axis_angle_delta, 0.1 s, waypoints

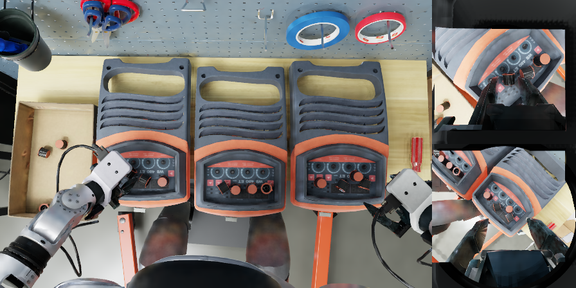R 142 -298 158, 36 39 -85, 73 -69 -1, 69. L 163 202 90, 38 -36 -85, -68 -73 1, 34. Camera 153 0 855, 10 2 -99, 3 -100 -2

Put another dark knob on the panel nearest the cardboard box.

right rotation: 0.16 0.53 0.83 0.1; gripper: 7.0
left position: 0.0 0.5 1.5; rotation: 0.33 -0.66 -0.67 0.4; gripper: 3.4
